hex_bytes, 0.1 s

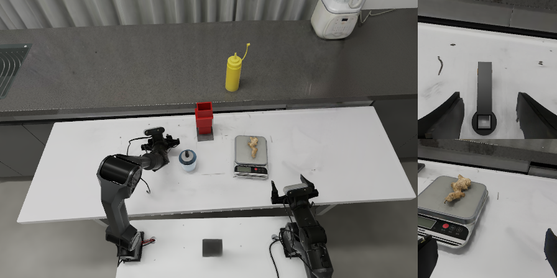R 285 857 347, -10 35 93, 98 -13 15, 99. L -217 932 584, -13 58 81, 98 -2 18, 48. Camera 983, -1 85 53, 100 1 0

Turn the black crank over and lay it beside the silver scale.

8008008008008008000007DC8058157F97F77FB8FA
